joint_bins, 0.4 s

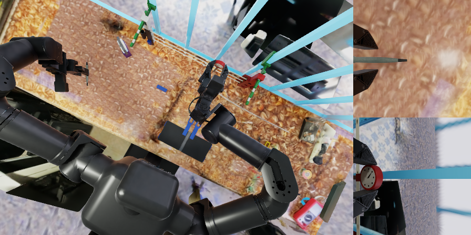R joints 67 -151 -55 -120 -117 -24 -68, 573 -18 245, 90 8 -43, 8 -100 -1, 44. L joints 16 130 -40 -97 -32 -37 0, 224 583 47, 0 0 -100, -53 85 0, 35. Camera 295 32 996, -1 -1 -100, 52 -86 0

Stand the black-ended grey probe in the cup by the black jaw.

128 128 128 130 127 128 129 0 131 125 130 129 128 130 127 89
